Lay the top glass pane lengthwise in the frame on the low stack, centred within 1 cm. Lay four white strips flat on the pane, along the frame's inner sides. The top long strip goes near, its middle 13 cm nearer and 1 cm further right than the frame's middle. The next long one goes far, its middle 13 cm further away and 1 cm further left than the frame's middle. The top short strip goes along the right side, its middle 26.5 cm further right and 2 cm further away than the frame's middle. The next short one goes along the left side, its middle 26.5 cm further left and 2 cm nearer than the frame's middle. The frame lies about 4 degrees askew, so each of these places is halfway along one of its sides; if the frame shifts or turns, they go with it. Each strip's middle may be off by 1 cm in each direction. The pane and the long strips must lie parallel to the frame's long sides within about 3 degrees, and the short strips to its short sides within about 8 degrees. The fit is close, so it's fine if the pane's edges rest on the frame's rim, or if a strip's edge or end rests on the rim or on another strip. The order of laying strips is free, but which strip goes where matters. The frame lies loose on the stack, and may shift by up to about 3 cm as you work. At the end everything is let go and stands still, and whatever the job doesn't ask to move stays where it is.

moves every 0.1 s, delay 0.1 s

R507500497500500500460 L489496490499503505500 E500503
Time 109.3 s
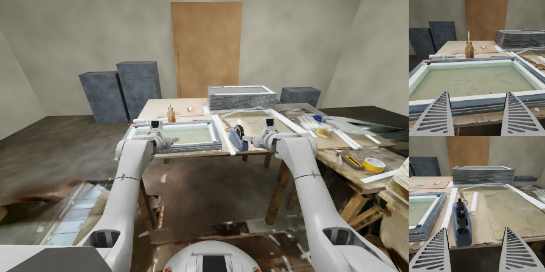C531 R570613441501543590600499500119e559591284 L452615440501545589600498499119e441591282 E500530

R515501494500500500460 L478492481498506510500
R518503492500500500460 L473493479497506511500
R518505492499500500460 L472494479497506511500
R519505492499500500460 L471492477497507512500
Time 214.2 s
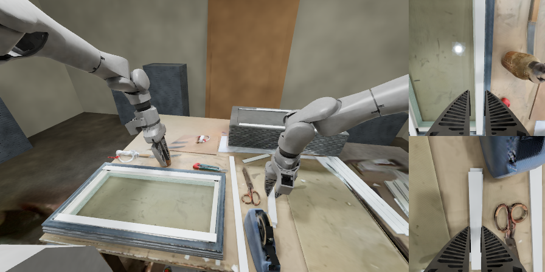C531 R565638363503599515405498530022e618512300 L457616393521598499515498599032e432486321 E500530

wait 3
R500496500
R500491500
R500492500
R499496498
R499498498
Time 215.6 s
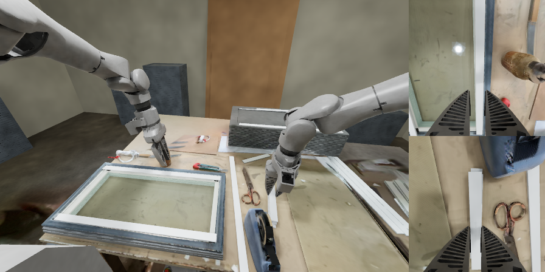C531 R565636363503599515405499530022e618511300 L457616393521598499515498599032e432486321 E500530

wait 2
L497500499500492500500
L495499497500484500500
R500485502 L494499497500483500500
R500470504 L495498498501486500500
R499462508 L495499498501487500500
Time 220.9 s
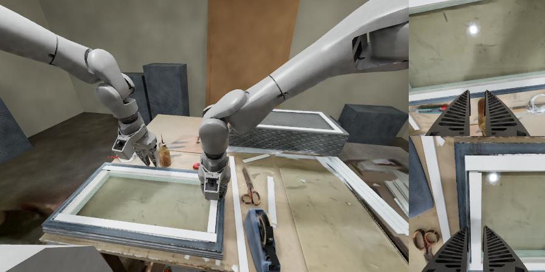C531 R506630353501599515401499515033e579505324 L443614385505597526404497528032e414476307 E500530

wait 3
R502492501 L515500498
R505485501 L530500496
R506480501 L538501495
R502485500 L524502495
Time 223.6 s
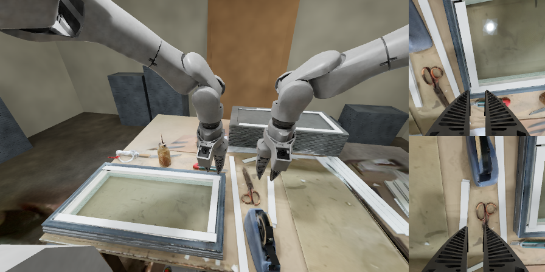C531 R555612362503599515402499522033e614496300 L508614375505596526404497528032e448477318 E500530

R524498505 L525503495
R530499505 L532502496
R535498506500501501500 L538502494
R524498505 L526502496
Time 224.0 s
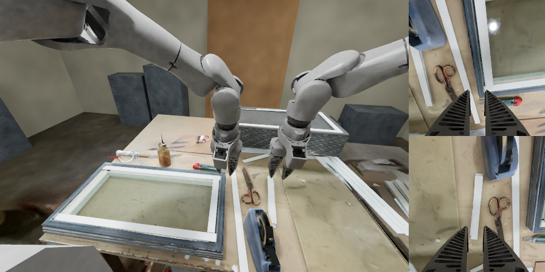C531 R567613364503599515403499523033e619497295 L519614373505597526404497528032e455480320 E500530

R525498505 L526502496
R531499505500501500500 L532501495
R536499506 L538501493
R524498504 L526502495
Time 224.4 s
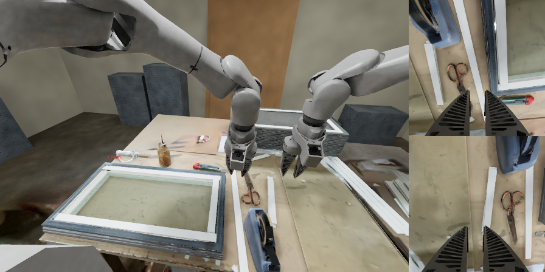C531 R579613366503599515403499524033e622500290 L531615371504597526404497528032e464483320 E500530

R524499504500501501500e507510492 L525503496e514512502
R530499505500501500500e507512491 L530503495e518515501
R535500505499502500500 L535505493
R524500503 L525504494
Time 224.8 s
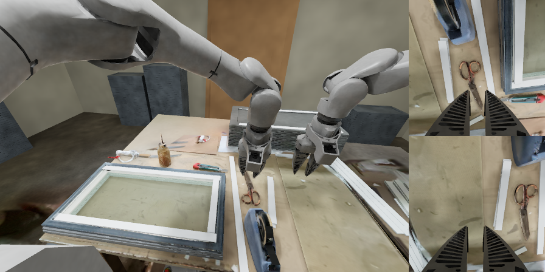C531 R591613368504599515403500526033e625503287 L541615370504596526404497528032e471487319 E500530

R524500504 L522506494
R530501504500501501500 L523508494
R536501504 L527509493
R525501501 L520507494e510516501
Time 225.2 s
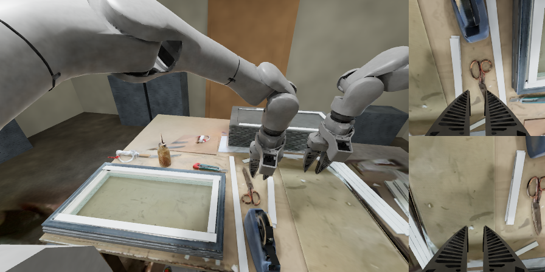C531 R602613371504599516404499528033e626505286 L550617369504596526404497528032e479492318 E500530

R525501501 L517509494e508517502
R531502503499501500500 L515515496
R536501505 L518516495
R524500503 L514511496
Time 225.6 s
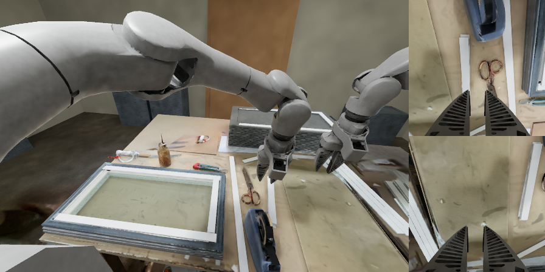C531 R615613372504599515404499529033e626507285 L557621367505596526404497528032e484498317 E500530

R509500500e501506500 L511516497
L510521498e508522500
R500501497 L511521496e507523500
R500500498 L506514494
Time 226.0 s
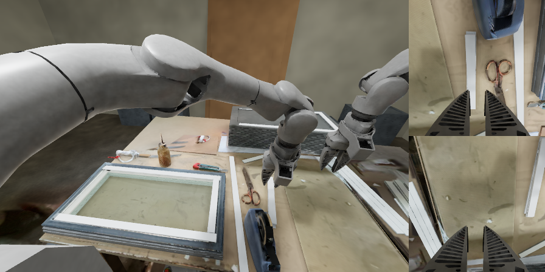C531 R619614373504599515404499529033e626508286 L562626367505596526404497528032e489504316 E500530

L504511496
L504511499
L505512499
L504510498
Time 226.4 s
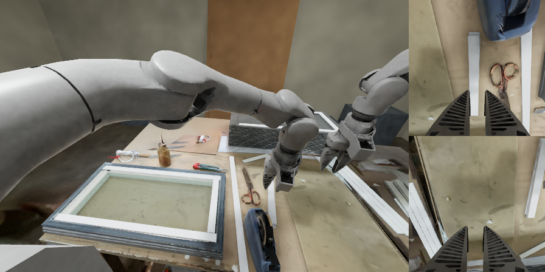C531 R619614372504599515404499529033e626508286 L563631366505597526404497528032e490509315 E500530

L503508498e499511502
L503508499e498511503
L501509498
L502508498
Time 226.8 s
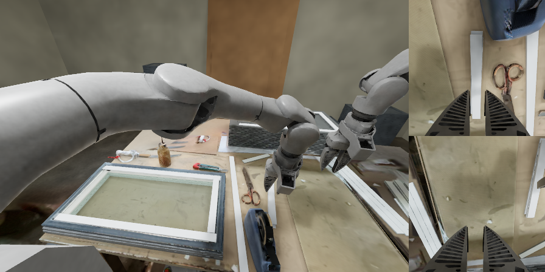C531 R619613373504599515404499529033e626508286 L565634366505596526404497528032e491513315 E500530

L503506499
L502504499
L500502500
hold
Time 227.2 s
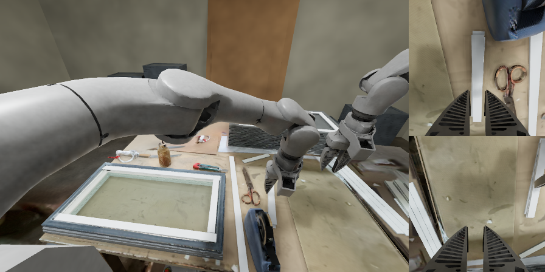C531 R619613373504599515404499529033e626508286 L565635365505597526404497528032e492514314 E500530

hold
L499505499
L499507499
L499507499
L499506500
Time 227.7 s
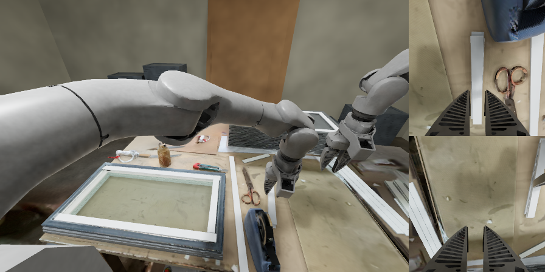C531 R619613373504599515404499529033e626508286 L565637365505597525404497529032e492515315 E500530

L500506500
L500507500e496509503
L501506500e496509503
L498505498
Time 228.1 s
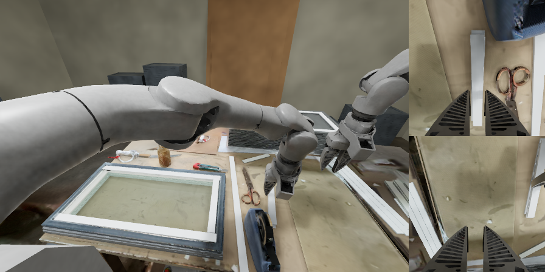C531 R619613373504599515404499529033e626508286 L565639365505596526404497529032e492517315 E500530

L499502499
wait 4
L500498501
L500498501
hold
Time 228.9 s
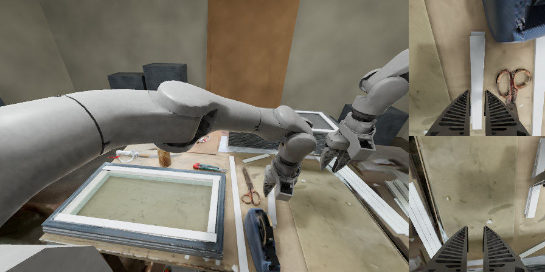C531 R619613373504599515404499529033e626508286 L565640365505597526404497528032e491518315 E500530

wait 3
L500499500500500499495
L500499500500500499495
L500500501500499500494
L501500500500500500494
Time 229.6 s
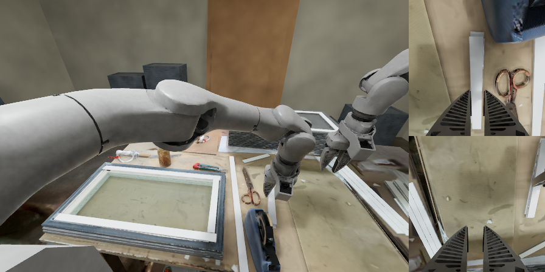C531 R619613373504599515404499529033e626508286 L565639365505597526404498528027e491518316 E500530

L501501497499500500494
L500501498499500500494
L500501498500500500495
L500501498500500500495
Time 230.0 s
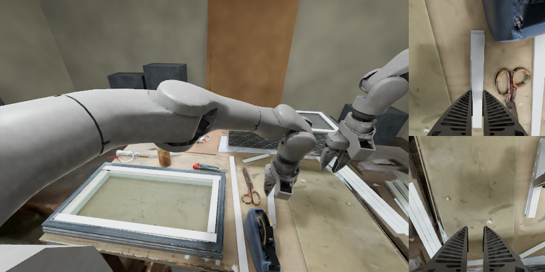C531 R619613373504599515404499529033e626508286 L565639365505597526404497528022e491518315 E500530

L500501499500500500507
hold
hold
hold
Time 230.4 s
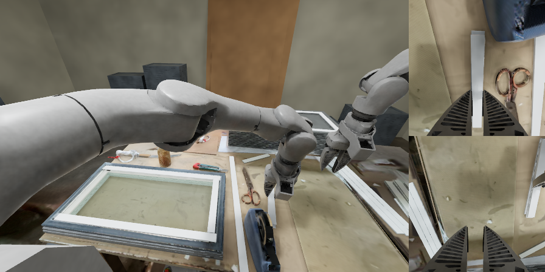C531 R619613373504599515404499529033e626508286 L565639365505596526404497528022e491518316 E500530

L500501499499500500514
L500501499499500500508
hold
hold
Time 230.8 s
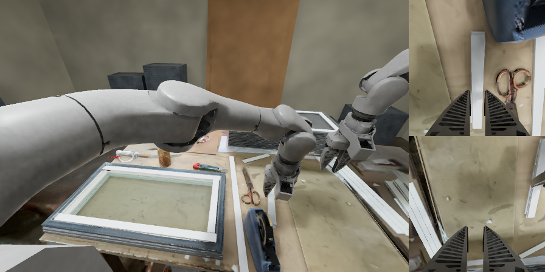C531 R619613373504599515404499529033e626508286 L565640365505597525404498528031e491518315 E500530

hold
hold
hold
L500501500
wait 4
L500501500500500500495
L500501500500500500495
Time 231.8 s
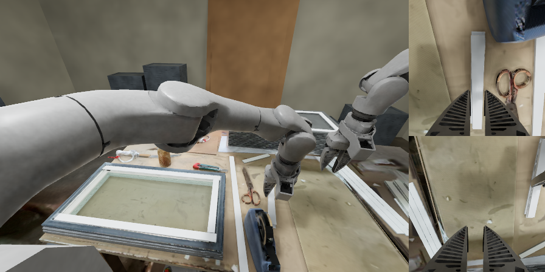C531 R619613373504599515404499529033e626508286 L565640365505597525404498528029e491518315 E500530

L500500500500500500495
L500500501501500500495
L500500501501500500495
L499500501500500500495
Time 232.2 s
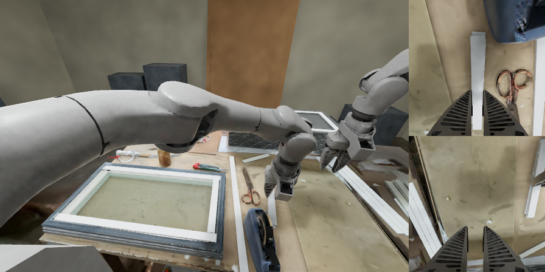C531 R619613373504599515404499529033e626508286 L565640365505597525404498528023e491518315 E500530

L499500501500500500495
L499499501500500500495
L499499501500500500508
hold
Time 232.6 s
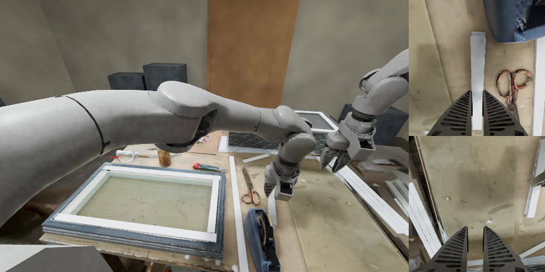C531 R619613373504599515404499529033e626508286 L565640365505597525404498528022e491518315 E500530

hold
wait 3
L500495500
L500490500
L501492500
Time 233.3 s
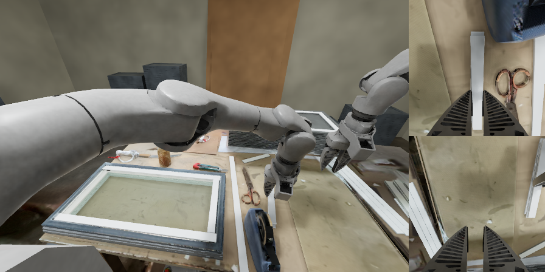C531 R619613373504599515404499529033e626508286 L565639365505597525404498528022e491518316 E500530

L501497500
hold
hold
L500475503
L499452506
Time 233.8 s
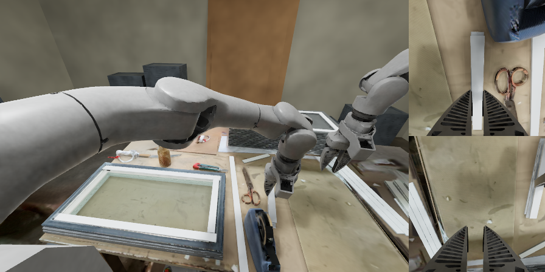C531 R619613373504599515404499529033e626508286 L565636365505597525404498528022e490516316 E500530

L487449512
L477457514501499500500
L466466516501497500500
L461471516500496500500
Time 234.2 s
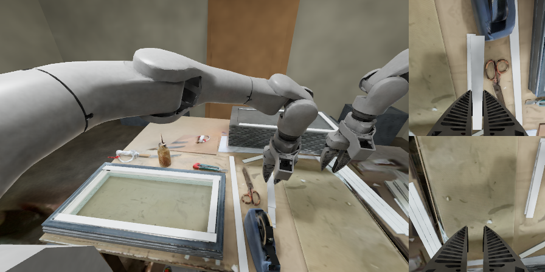C531 R619613373504599515404499529033e626508286 L559619367505597525404498528022e482505320 E500530

L460480513500497500500e468471506
L461488511501497500500e471471502
L463488512502497500500
L477492508
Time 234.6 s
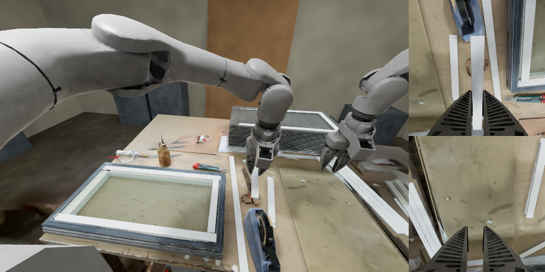C531 R619613373504599515404499529033e626508286 L544613371504597525403497525022e470496323 E500530

L476497506
L469499504500498499500e478483498
L462498507e474480497
L476493506
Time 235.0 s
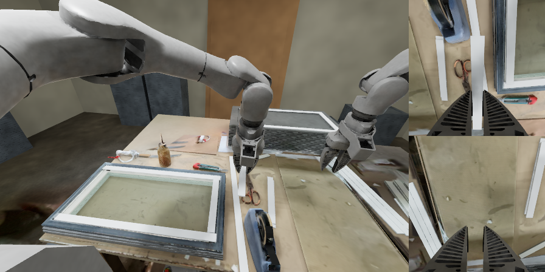C531 R619613373504599515404499529033e626508286 L533612373503597524403498523022e460491324 E500530

L475496504
L468500503500498500500
L461500504
L474499504
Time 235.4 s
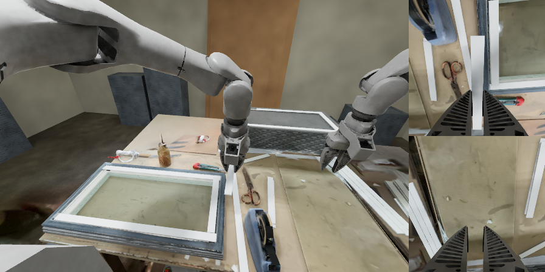C531 R619613373504599515404499529033e626508286 L521612373503597524402498522022e451487323 E500530

L474500502
L468502500e476491494
L462502500501499500500e471492493
L475499501
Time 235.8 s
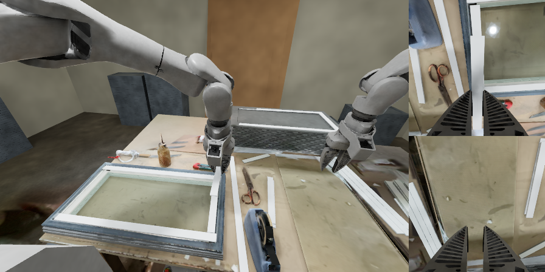C531 R619613373504599515404499529033e626508286 L509613373503597524402497521022e442485322 E500530

L474500501
L468501501
L462502499500499500500
L474501499
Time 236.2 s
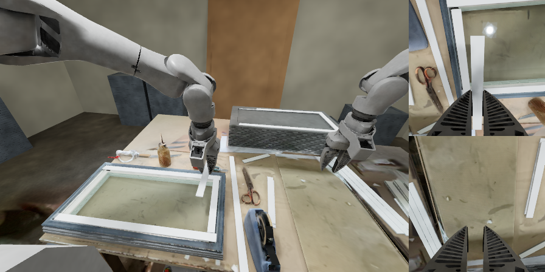C531 R619613373504599515404499529033e626508286 L497613373502597525402497520022e432483320 E500530

L474501500
L468502499501499499500
L463502499
L475500499
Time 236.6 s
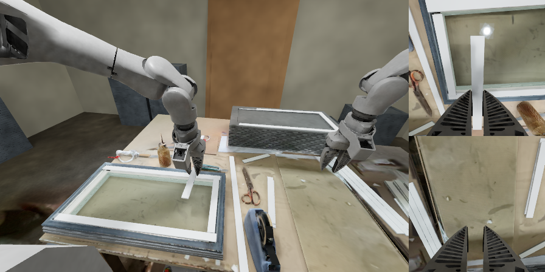C531 R619613373504599515404499529033e626508286 L485614373502597525402497519022e423483317 E500530

L474500500
L468502499
L463502498500499500500
L475501499e479508489
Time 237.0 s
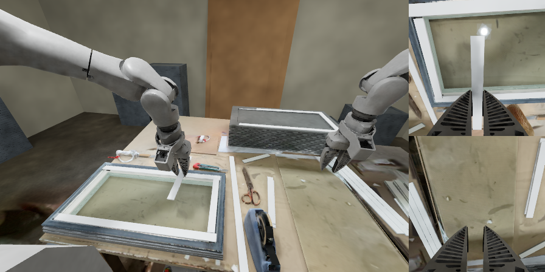C531 R619613373504599515404499529033e626508286 L473615372502597525402498519022e413484312 E500530

L475501500e478509489
L467504498
L462505497
L474501499
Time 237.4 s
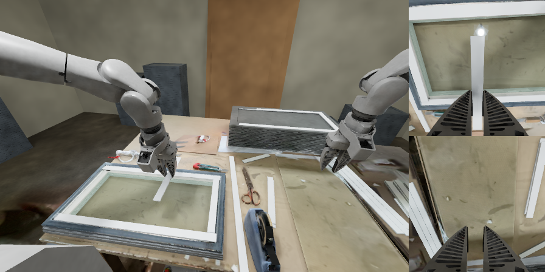C531 R619613373504599515404499529033e626508286 L461616372502597525402497518022e405486307 E500530

L474501500500499500500
L468503501
L462503501
L473502500
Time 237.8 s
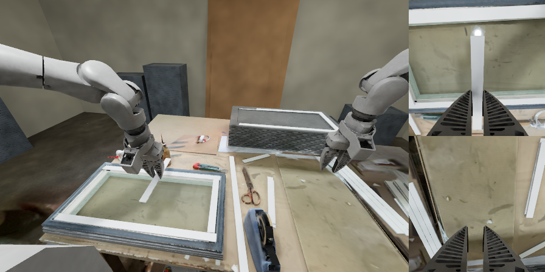C531 R619613373504599515404499529033e626508286 L449617372502597525402497518022e398488302 E500530

L473502501500498500500
L467503501
L461503502e482513482
L473502501e487510487
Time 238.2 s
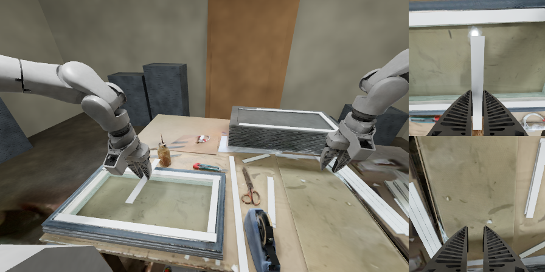C531 R619613373504599515404499529033e626508286 L437618372502597526402497517022e393491297 E500530

L472506498
L467506499
L461505500
L473504500
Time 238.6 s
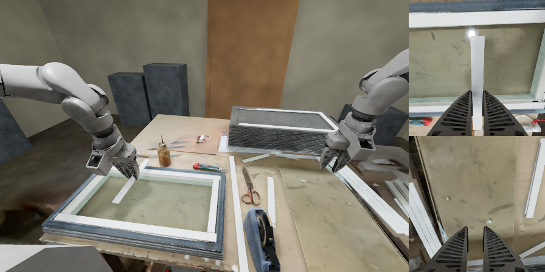C531 R619613373504599515404499529033e626508286 L425619373502597525402497517022e388494292 E500530

L473503500500498499500
L467503501
L461504501
L473502501
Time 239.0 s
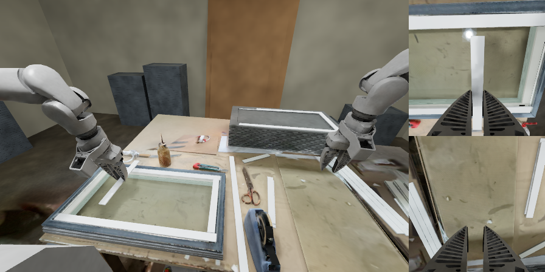C531 R619613373504599515404499529033e626508286 L413621373502597525401498516022e385496288 E500530

L473503500e499498496
L467504501e499497496
L462500506
L475500503
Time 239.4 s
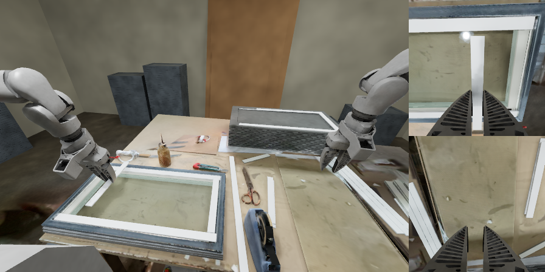C531 R619613373504599515404499529033e626508286 L401622374502597525401498516022e384497286 E500530

L474505499500498501500
L468507500
L468508499
L471510498e503497505
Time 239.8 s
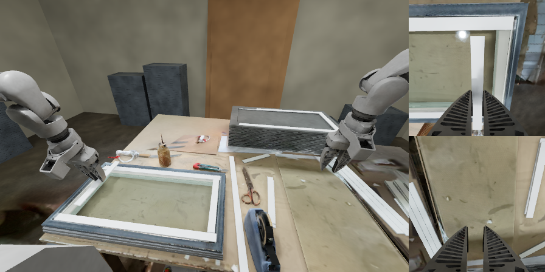C531 R619613373504599515404499529033e626508286 L390623375501597526401497515022e384497285 E500530

L474510498e504496507
L477500509
L482501506
L486506502
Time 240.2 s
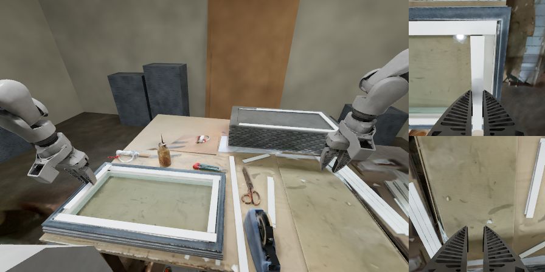C531 R619613373504599515404499529033e626508286 L380627374501597525401498514022e385497286 E500530

L490508500
L492508500
L493507500e505497508
L493506499e505496508
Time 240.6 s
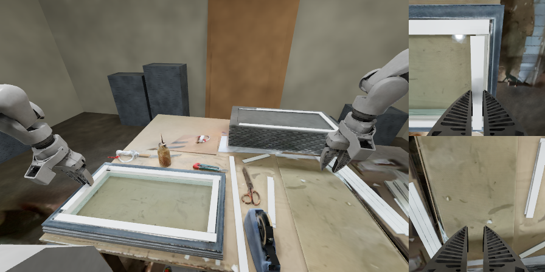C531 R619613373504599515404499529033e626508286 L377630374501597525401498514022e385497287 E500530

L495499506
L496501505
L495504502
L496504500
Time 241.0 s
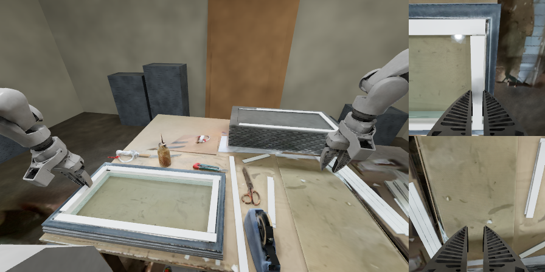C531 R619613372504599515404499529033e626508286 L375631375501597526401498514022e386496289 E500530

L497502499
L498502499
hold
hold
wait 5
